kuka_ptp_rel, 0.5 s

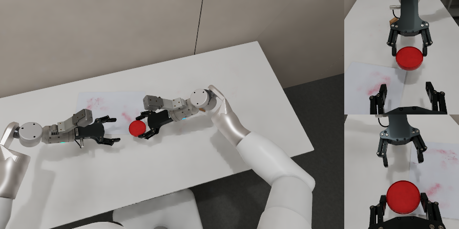R joints 37 39 -48 -78 26 6 62, 442 -63 98, 5 86 -50, 100 -6 0, 64. L joints -36 37 43 -78 -24 10 -64, 453 30 102, 3 -88 -48, -100 -3 -1, 72. Camera 148 -105 827, 39 -10 -91, -25 -97 0

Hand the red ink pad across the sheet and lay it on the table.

R: PTP_REL {A1 2.06, A2 -1.64, A3 -2.49, A4 0.90, A5 0.41, A6 -0.07, A7 -0.63}
R: GRIP(52.8)
L: PTP_REL {A1 -2.37, A2 0.36, A3 3.05, A4 1.18, A5 -1.20, A6 -0.12, A7 -0.91}
